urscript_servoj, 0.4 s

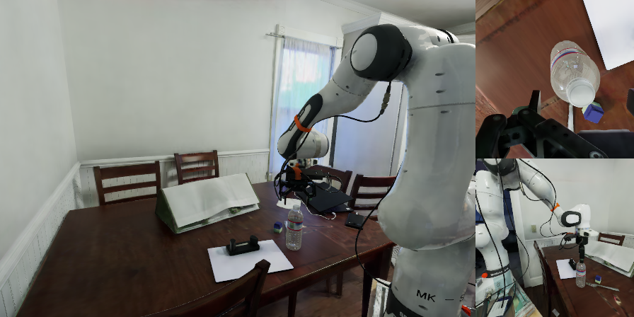R joints -34 7 -6 -132 2 140 21, 396 -339 197, -1 0 -100, 89 46 -1, 88. Camera 89 553 589, 55 -81 -21, -82 -57 2
servoj([-0.5963, 0.1280, -0.1110, -2.3095, 0.0407, 2.4463, 0.3730])
rq_move(1)

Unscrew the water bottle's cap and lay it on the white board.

servoj([-0.5929, 0.1212, -0.1143, -2.3162, 0.0427, 2.4482, 0.3655])
